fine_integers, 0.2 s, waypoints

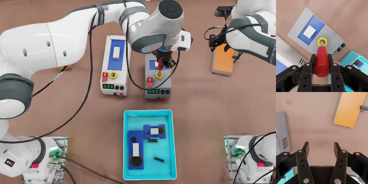R 422 -330 281, 0 0 -100, 0 -100 0, 54. L 365 -68 270, 3 -2 -100, -78 -62 -1, 27. Camera -38 27 1054, 32 1 -95, -1 -100 -1
42217,-32980,28080,-31400,64,21,5407,36465,-6777,26960,28216,-13605,616,2660

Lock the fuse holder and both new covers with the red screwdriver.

42243,-32993,28078,-31381,45,46,5452,36471,-6986,28781,28628,-12796,452,19
